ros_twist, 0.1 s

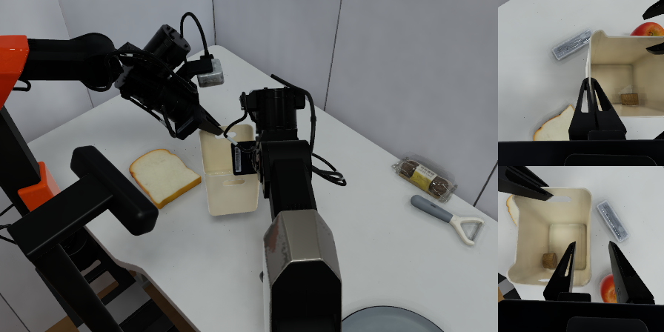R 316 76 188, 40 61 -68, 82 -57 -3, 40. L 306 174 181, 56 -42 -72, -57 -82 3, 2. Camera -99 -341 813, 46 49 -75, 73 -68 0

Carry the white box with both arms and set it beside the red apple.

right_twist: {linear: {x: 0.022, y: 0.023, z: -0.046}, angular: {x: 0.00, y: 0.00, z: 0.00}}
right_gripper: {position: 0.040}
left_twist: {linear: {x: 0.000, y: 0.000, z: 0.000}, angular: {x: 0.00, y: 0.00, z: 0.00}}
left_gripper: {position: 0.000}
